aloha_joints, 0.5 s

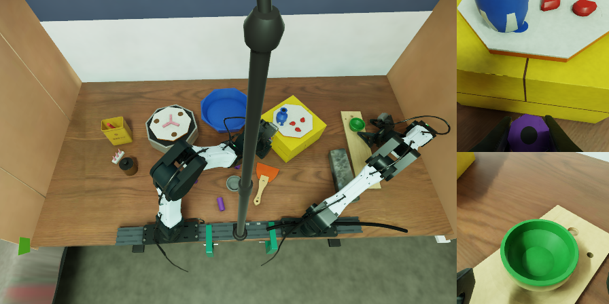R joints -54 160 139 -79 -67 -101, 404 -572 55, 69 58 -43, 64 -77 -1, 91. L joints -51 104 58 12 0 0, 325 -126 114, 53 -61 -58, -76 -65 0, 23. Camera -189 46 992, 47 -1 -88, -4 -100 0
[-0.883, 1.811, 1.007, 0.214, 0.006, 0.006, 0.23, -0.945, 2.799, 2.424, -1.387, -1.164, -1.770, 0.92]

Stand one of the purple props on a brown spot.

[-0.730, 1.579, 0.982, 0.052, 0.161, 0.103, 0.08, -0.945, 2.799, 2.424, -1.388, -1.164, -1.770, 0.93]
